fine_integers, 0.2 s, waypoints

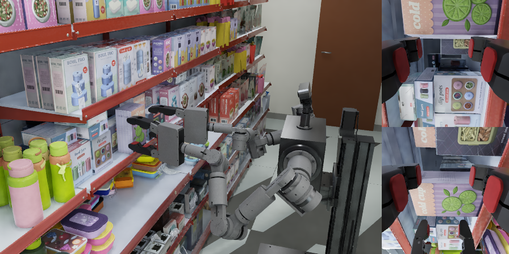R 816 -13 126, 100 6 1, 0 1 -100, 106. L 837 172 129, 95 -31 1, 2 3 -100, 106. Base. Camera 60 1697 774, 29 -89 -34, -95 -31 0
81577,-1295,12570,-12248,11685,-11641,10600,83710,17175,12911,-10085,14392,-14145,10600,0,0,0

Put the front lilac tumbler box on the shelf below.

82591,-1096,12558,-12301,11659,-11636,10600,84866,17008,12514,-10077,14474,-14096,10600,0,0,24
